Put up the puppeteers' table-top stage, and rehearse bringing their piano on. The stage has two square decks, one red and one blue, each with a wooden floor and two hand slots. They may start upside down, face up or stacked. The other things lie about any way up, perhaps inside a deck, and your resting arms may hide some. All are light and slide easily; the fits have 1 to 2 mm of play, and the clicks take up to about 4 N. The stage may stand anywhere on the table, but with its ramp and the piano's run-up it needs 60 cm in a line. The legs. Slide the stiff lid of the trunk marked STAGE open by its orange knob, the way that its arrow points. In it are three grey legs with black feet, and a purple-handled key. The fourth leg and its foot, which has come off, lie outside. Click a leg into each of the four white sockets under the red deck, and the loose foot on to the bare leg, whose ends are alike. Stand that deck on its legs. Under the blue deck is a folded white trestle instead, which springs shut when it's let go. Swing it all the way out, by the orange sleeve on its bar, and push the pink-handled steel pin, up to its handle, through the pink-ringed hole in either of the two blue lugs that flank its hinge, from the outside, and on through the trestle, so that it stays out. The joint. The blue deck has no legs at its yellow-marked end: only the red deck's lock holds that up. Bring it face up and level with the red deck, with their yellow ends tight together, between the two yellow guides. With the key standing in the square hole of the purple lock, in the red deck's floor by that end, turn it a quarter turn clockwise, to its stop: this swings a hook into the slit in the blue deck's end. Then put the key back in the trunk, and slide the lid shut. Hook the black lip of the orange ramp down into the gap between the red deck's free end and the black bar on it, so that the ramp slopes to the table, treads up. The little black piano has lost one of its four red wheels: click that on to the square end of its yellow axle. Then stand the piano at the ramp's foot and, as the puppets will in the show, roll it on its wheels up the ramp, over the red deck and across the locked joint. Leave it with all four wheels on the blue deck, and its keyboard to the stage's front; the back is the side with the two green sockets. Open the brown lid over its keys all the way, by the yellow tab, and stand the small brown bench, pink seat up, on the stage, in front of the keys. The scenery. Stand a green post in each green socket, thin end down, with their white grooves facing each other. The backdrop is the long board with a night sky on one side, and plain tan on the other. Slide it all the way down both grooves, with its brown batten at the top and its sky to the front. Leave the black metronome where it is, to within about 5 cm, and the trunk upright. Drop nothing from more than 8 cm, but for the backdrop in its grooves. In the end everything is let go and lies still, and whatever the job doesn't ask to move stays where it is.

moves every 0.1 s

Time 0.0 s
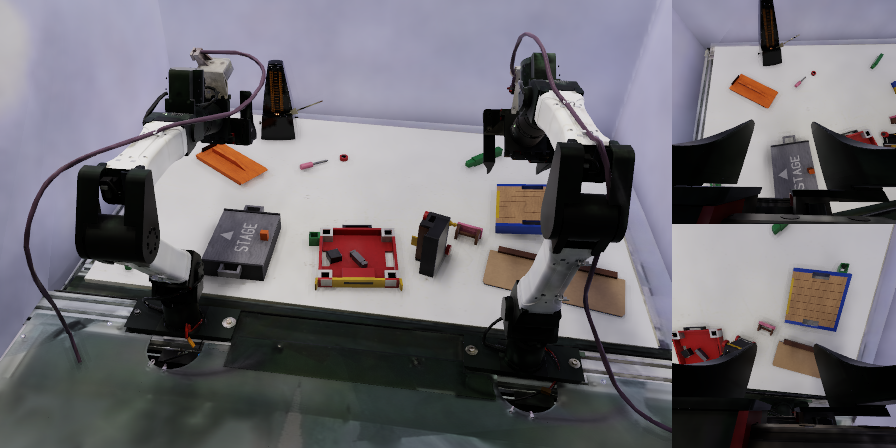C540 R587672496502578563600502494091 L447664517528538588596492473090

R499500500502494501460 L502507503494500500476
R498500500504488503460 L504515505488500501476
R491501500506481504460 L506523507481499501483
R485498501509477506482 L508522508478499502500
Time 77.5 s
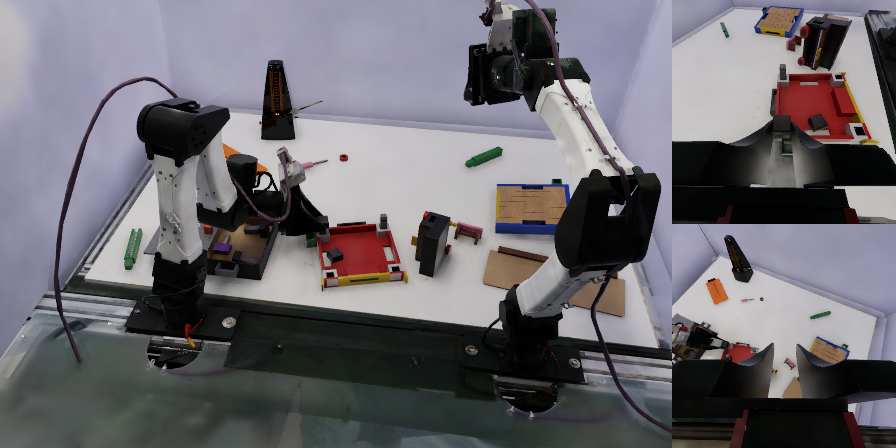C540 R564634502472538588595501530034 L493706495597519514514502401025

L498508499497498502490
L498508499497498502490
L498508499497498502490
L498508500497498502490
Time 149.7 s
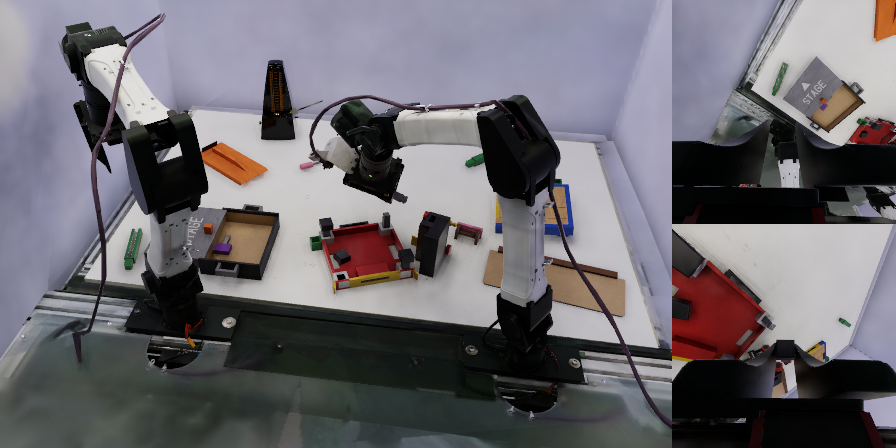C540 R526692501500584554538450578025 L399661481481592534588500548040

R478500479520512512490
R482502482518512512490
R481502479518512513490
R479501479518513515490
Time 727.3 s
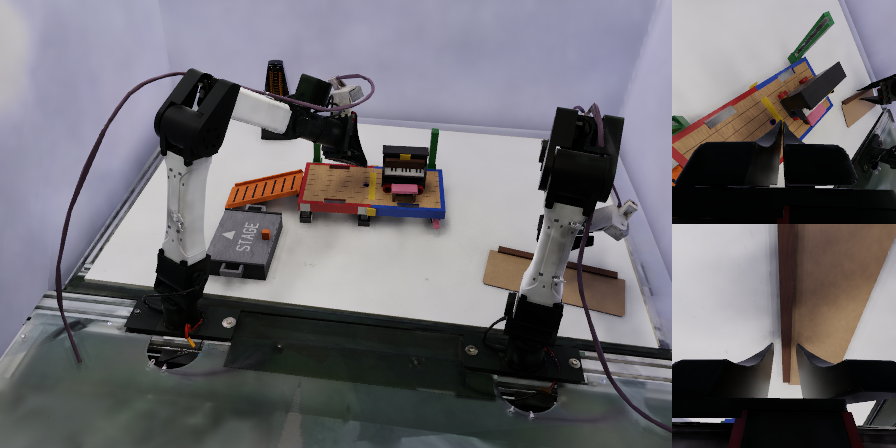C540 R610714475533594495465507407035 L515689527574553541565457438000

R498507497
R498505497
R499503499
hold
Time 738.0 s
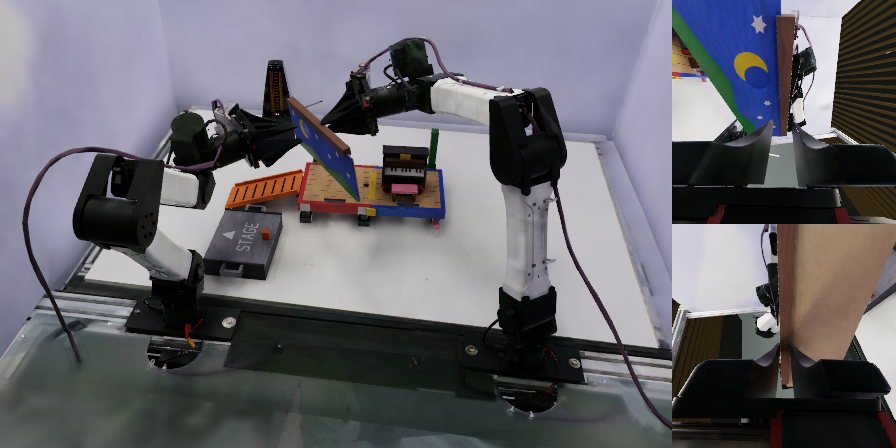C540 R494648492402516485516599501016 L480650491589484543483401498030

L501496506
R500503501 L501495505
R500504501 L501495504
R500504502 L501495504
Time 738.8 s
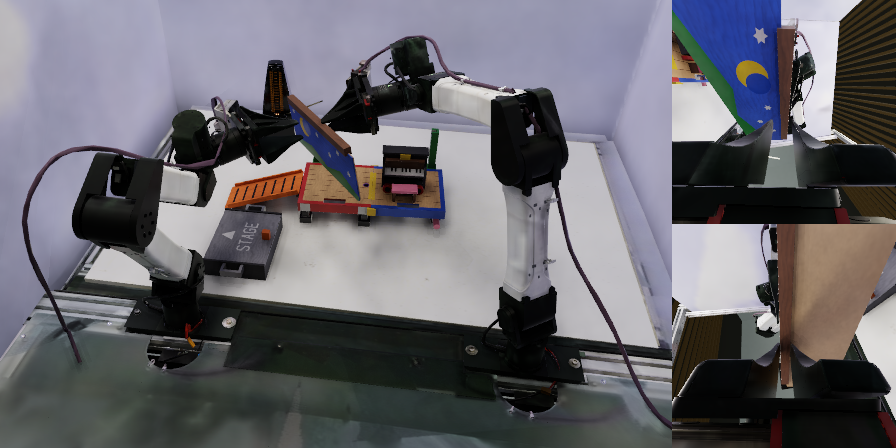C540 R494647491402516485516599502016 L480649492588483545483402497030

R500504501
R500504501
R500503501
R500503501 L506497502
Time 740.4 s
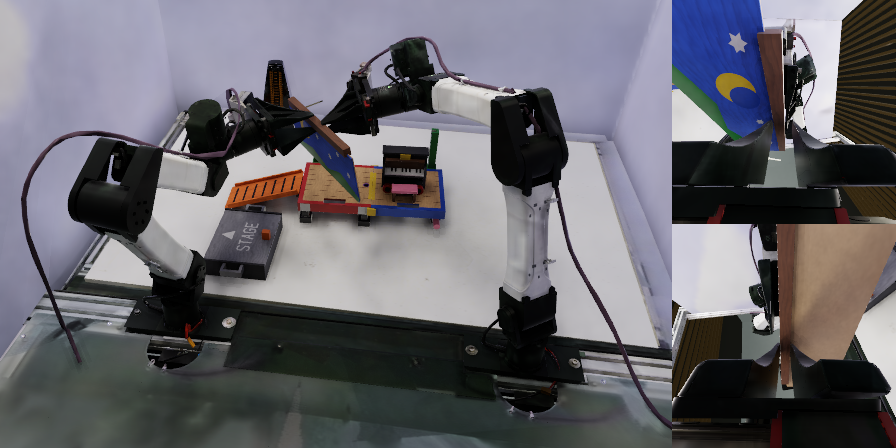C540 R494648492402517486517599501016 L487646496588484545484401496030

hold
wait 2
L501500501500500500471
L501500501500500500471
L500499500501501500482
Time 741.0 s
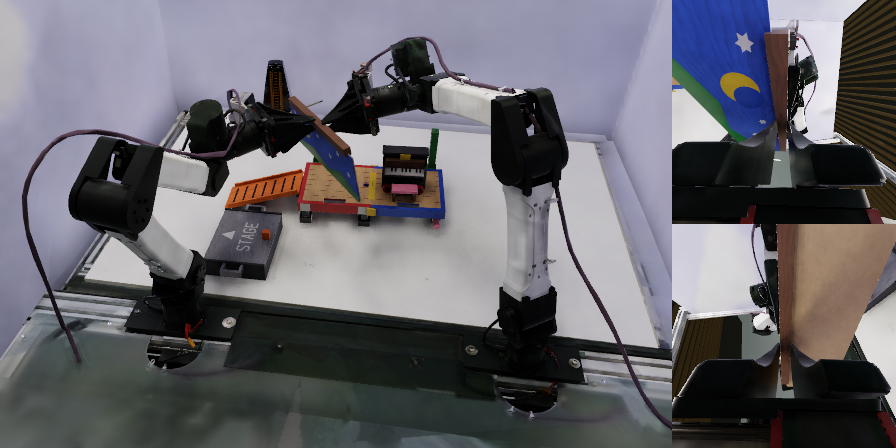C540 R494647492402517486517599501016 L487647496588485545485401497015

L499497500501500499486
L500497500501500499486
L500497500501500499486
L499498500
L499498499
L499497499
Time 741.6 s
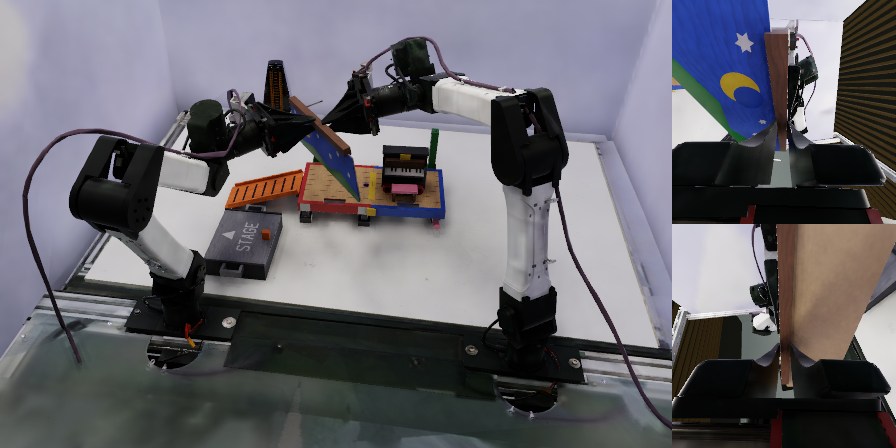C540 R494647492402517486517599501016 L487647496588485545485401497015

L499497499
L499498499
L499498499
L499498499
L499498499
L500498499
L500498499
L500498499
L499498499
L500498499
R500500500499500500514 L500498499
R500500500499500500513 L500498499
R500500499499500500512
R500501501
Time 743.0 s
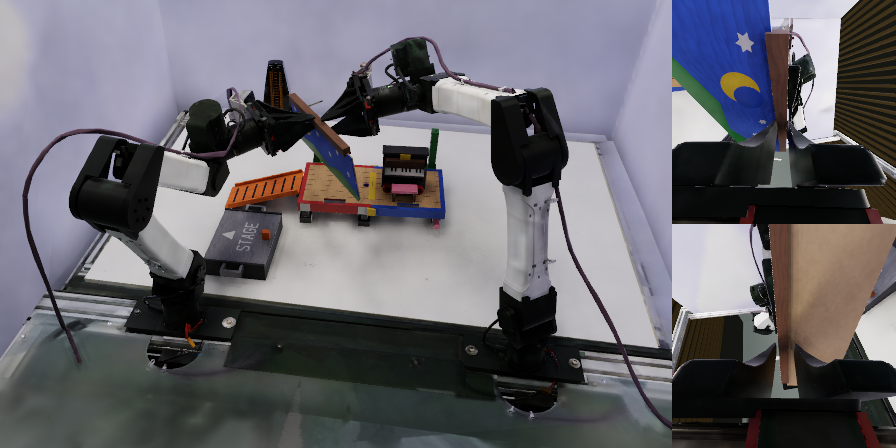C540 R494647492402516485516599500027 L487646496588483544484401495016

R499502501 L500503501
R500502501 L500503501
R508500503 L500503501
R517498504 L500503501
R530495506502502499500 L500503501
R541492507503502498500 L500503501
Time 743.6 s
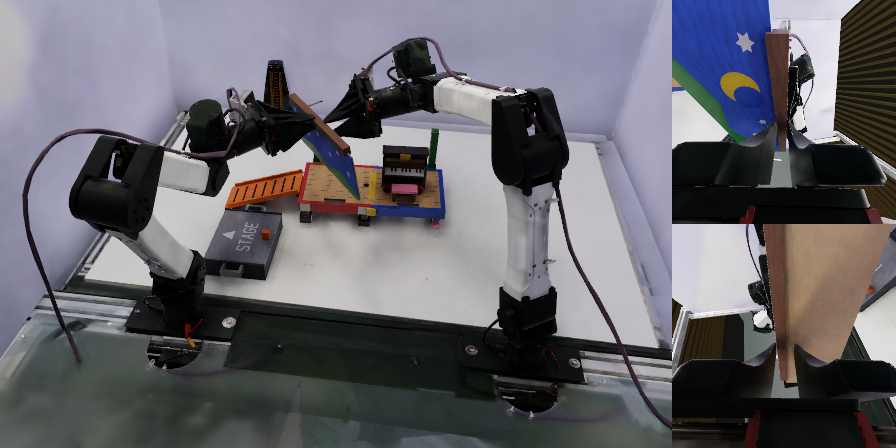C540 R496648491403517484517599498028 L487646496588483545484401495016

R546490509508508494500 L500502500
R545486508512512490500
R543487503515514487500 L500502499
R544489502517516484500 L500502499
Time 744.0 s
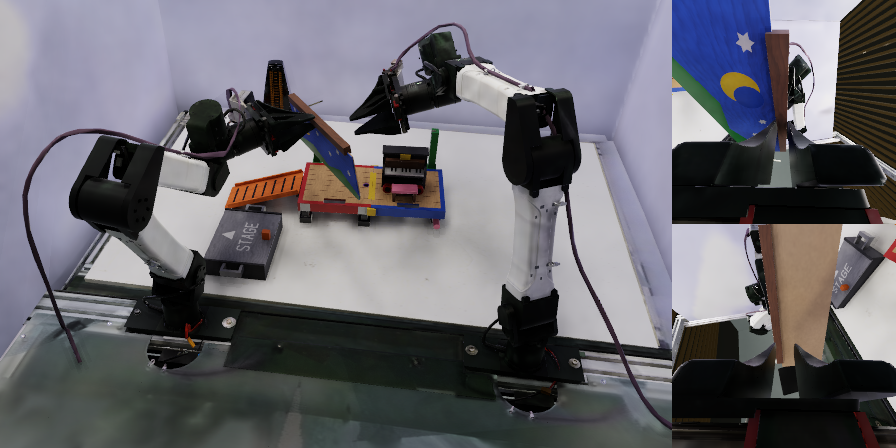C540 R508648493403524492524597499028 L487646496588483545483401496016

R549494505518518483500 L502491505501498499490
R554500509517518483500 L504481511503495498490
R547504509514515485500 L505477513504494497490
R547509508511514485500 L508471524504490496490
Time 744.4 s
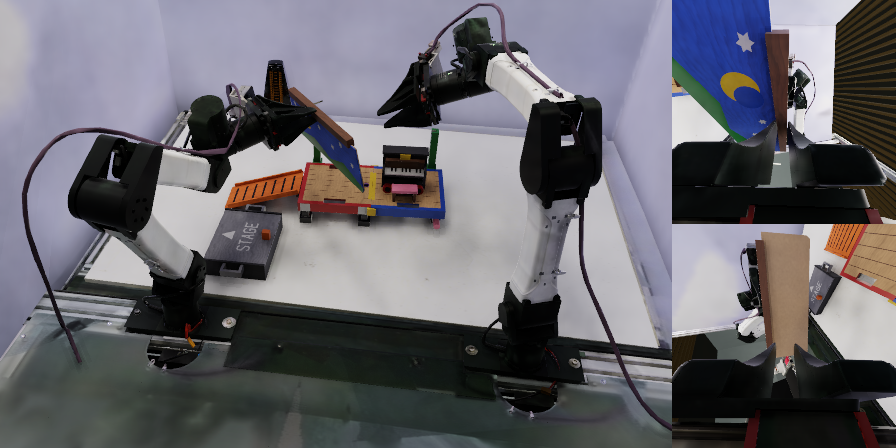C540 R522645494408537513538592510028 L488642498586481548482402493016

R547513507509513485500 L510472533502486496490
R551514506509513485500 L512474542500483496490
R555513506510514485500 L513479548498481497490
R555511505510513484500 L513483551498479498490
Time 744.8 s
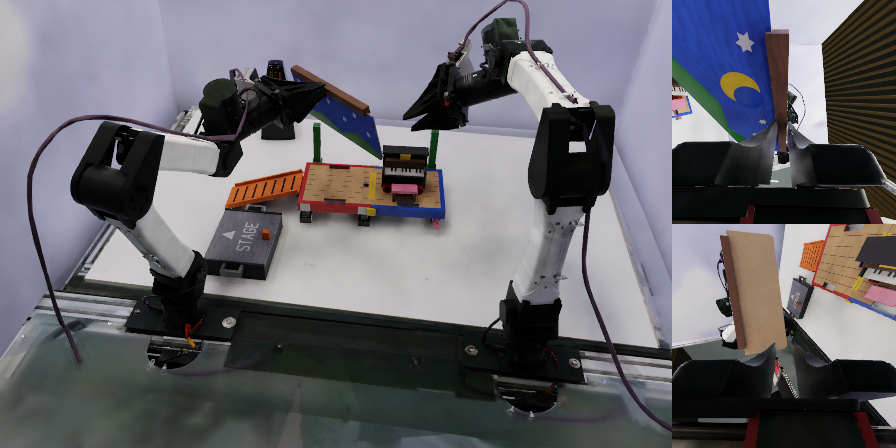C540 R534647496414544525548587511028 L492635506579476556477403491016

R552510504510512485500 L512487549498479499490
R550510504510513484500 L514489549497478500490
R549511504511514484500 L514491550497476501490
R542509503510512485500 L513493544497479501490
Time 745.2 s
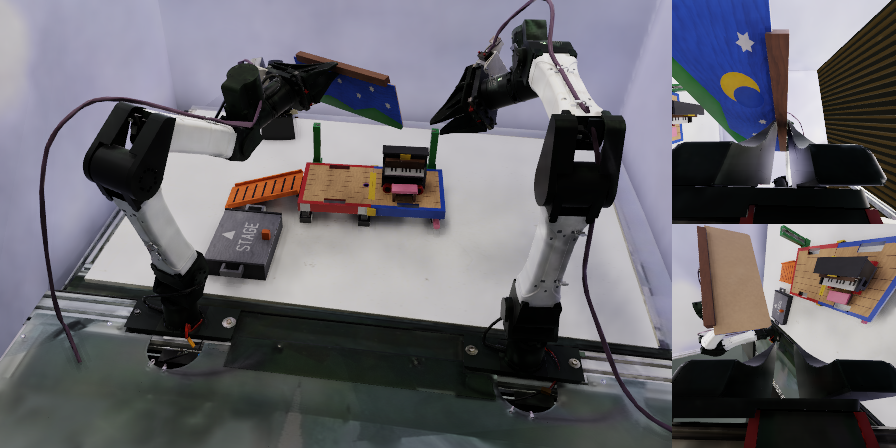C540 R549649496425552540560579511028 L498630520565478572477403491016

R538506505511513484500 L514497544497477502490
R535505507512515483500 L515501545496476503490
R529505507510513485500 L513501536497480503490
R524502510512515484500 L515505536496479505490
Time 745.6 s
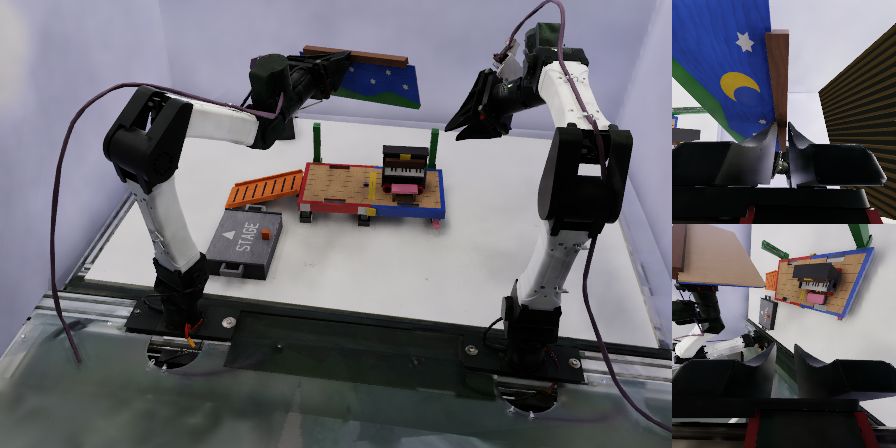C540 R556651495436557551570571509028 L503631531550482585479403492016

R521499513514517483500 L515509536495477506490
R517500513512514486500 L521513537494474507490
R514497513509511490500 L524521535493473509490
R513495515507508494500 L521531529492474511490
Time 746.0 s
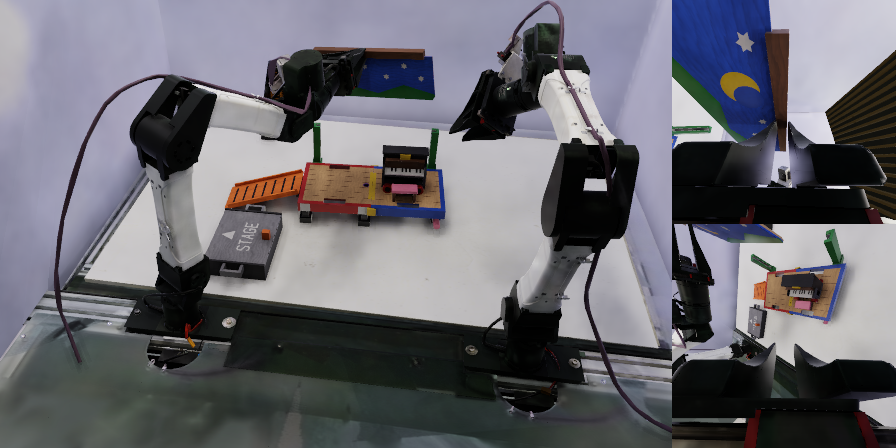C540 R558651494446559560578562509028 L510633539534488593483402493016

R512498515505507496500 L516534524493476512490
R509497512504505497500 L511531519494480511490
R508498511504505497500 L507526514495485510490
R507498509503503498500 L505521510496490508490
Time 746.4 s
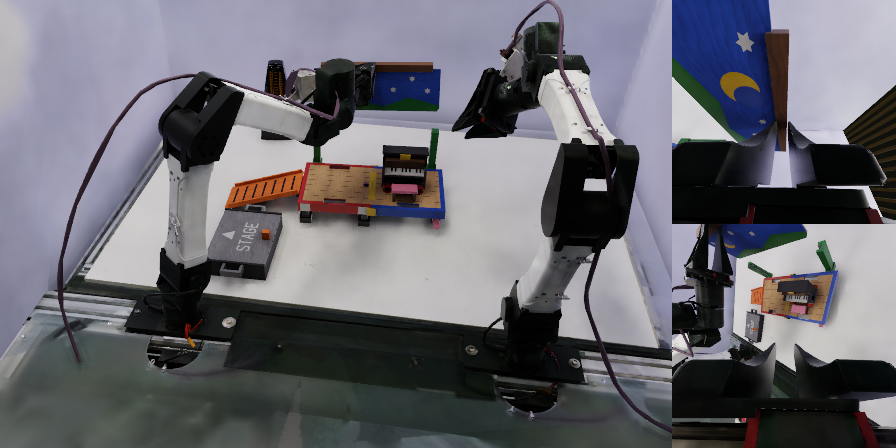C540 R559651496450559563580560507028 L516643545516497599493400498016

R505498507502502498500 L504517507498494507490
R503499504 L506515505498496506490
R501500502 L508514504498498506490
L509510503499499505490
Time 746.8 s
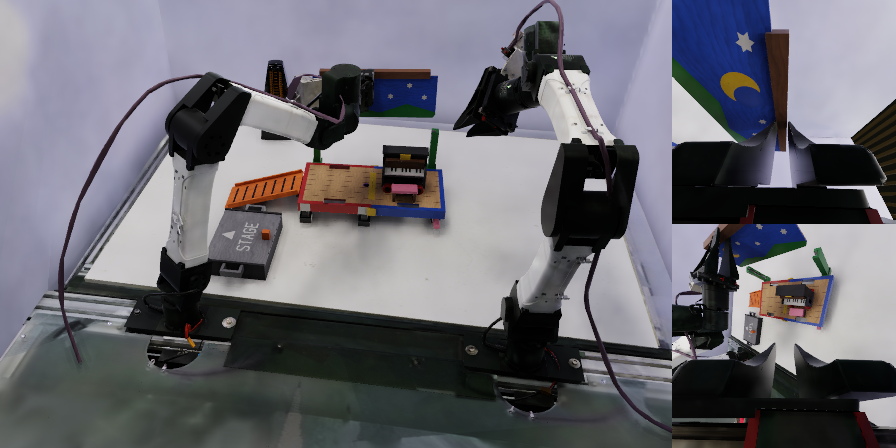C540 R560651497452559565581559507028 L515648547509500600496400501016

L508508502500500504490
L507509502500501504490
L508510502500501503490
R500498500 L508511501500502503490
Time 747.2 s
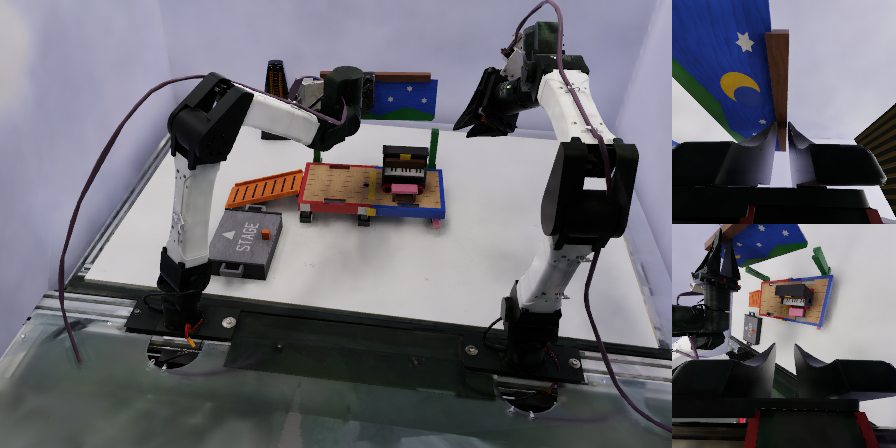C540 R560652498452559564581559506028 L515649547508501600497400502016

R500497500 L507510501501502503490
R500497500 L507507501501502502490
R500497500 L507507500501502502490
R500497499 L506508500500502503490
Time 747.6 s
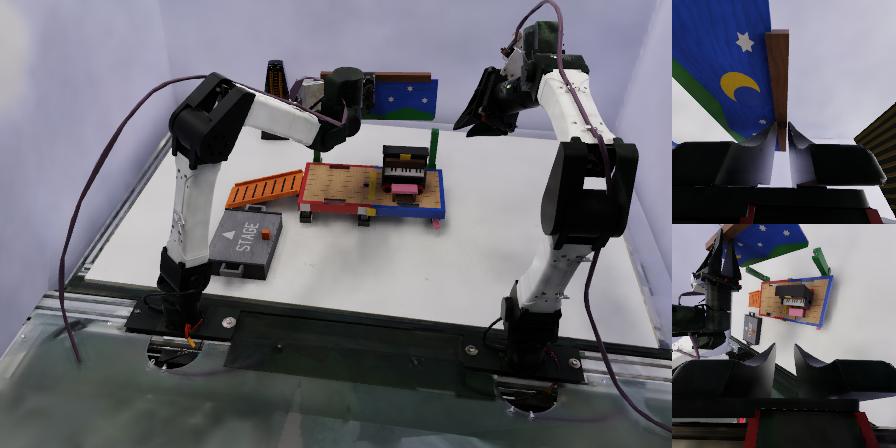C540 R560651498452559564581559506028 L516650547508501600497400501016

R500498499 L506509500500502503490
L506509500500502503490
L506509500500502503490
L505507499
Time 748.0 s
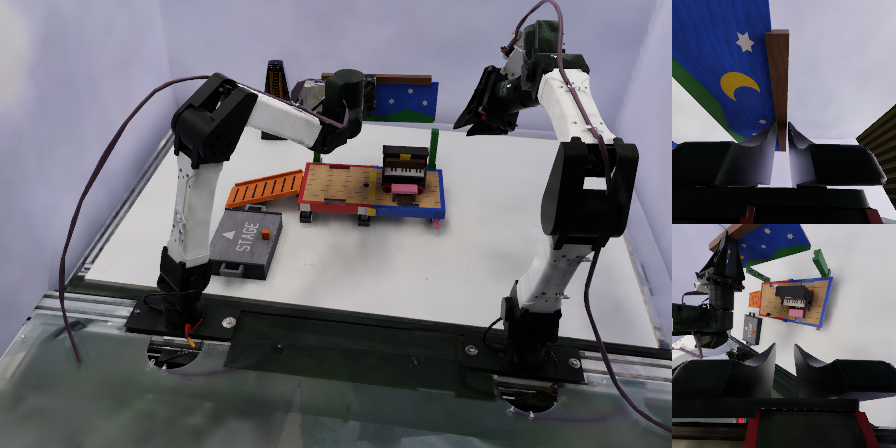C540 R560651498452559565581558507028 L516651548508501600499400501016

L503503499
L502501498
hold
hold
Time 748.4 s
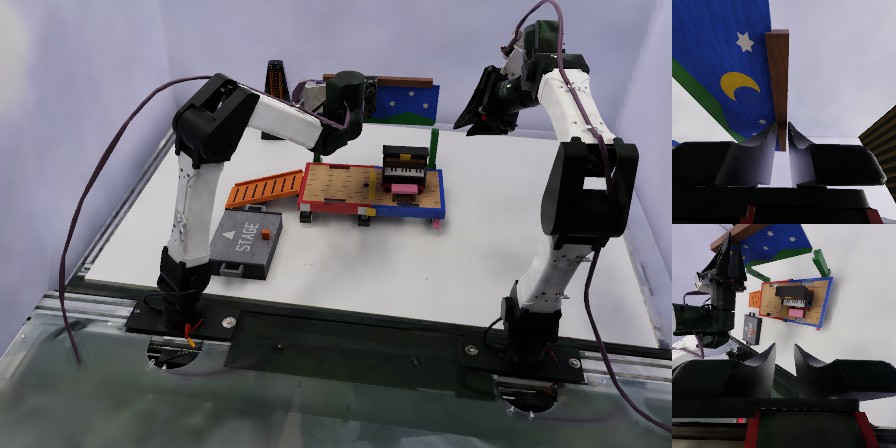C540 R560651498452559565581558507028 L517652547509501600500400501016

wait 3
L500501500
L501503500
L501504500
L501506500
L501508500
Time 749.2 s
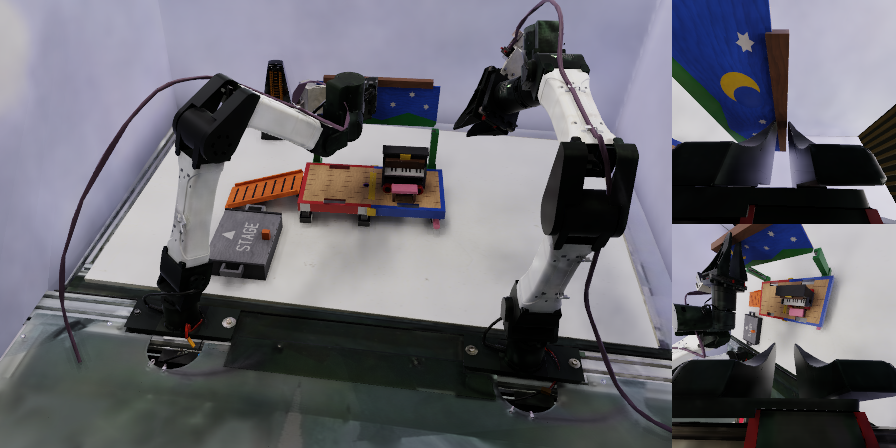C540 R560651498451559564581559507028 L517652547510501600500400501016

L501510501499499500490
L501510501
L500509501
L499508501
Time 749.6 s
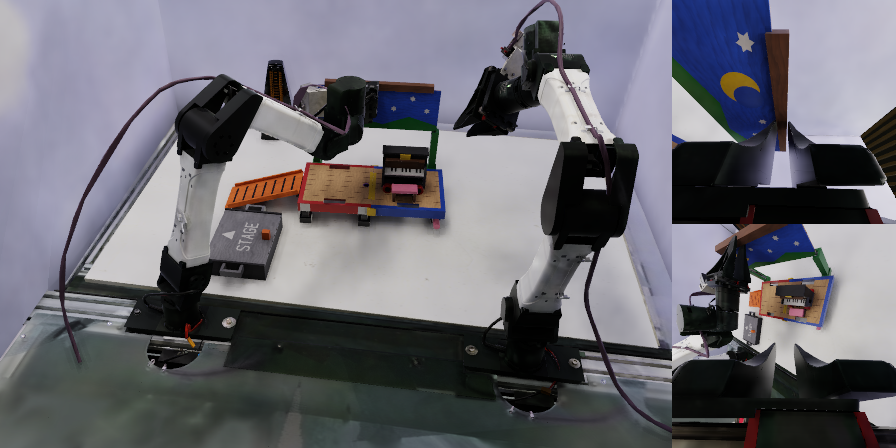C540 R560651498451559564581559507028 L518655547510501599500400501016

L499508501
L499509502
L499510502
L499510502
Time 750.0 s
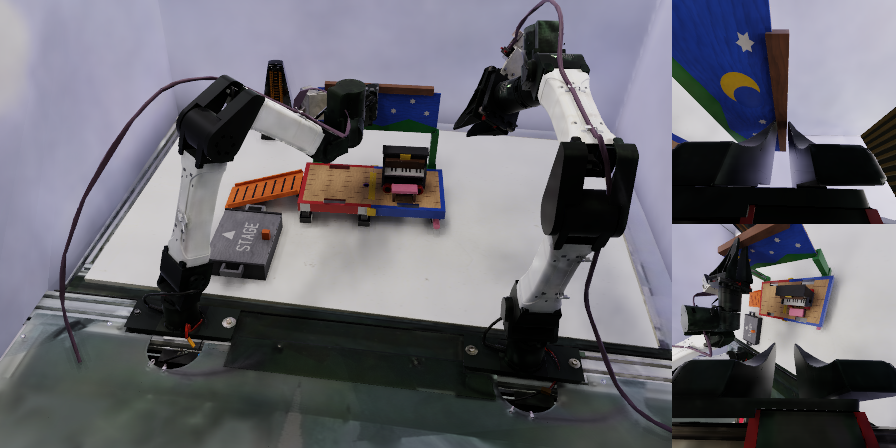C540 R560651498451559564581559507028 L518656547510501599500400501016

L499509501
L499506501
L499505501
L499503502
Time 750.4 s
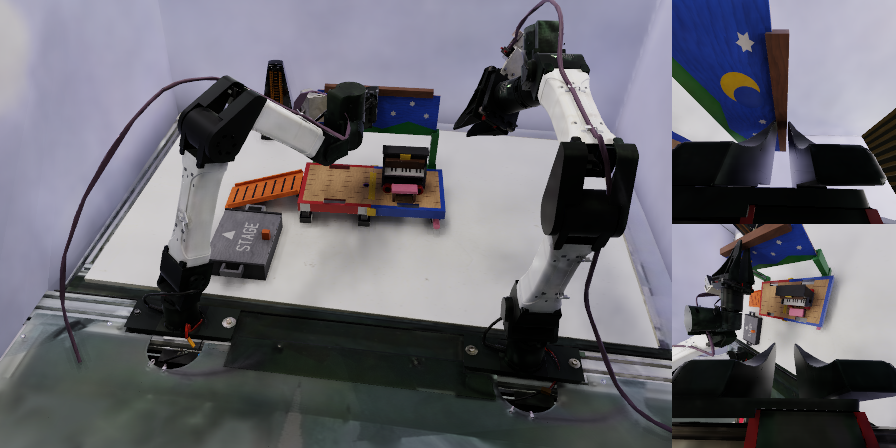C540 R560651498451559564581559507028 L518657547510501599500400501016

L499503502
L499503502
L499503501
L499503501
L499502501
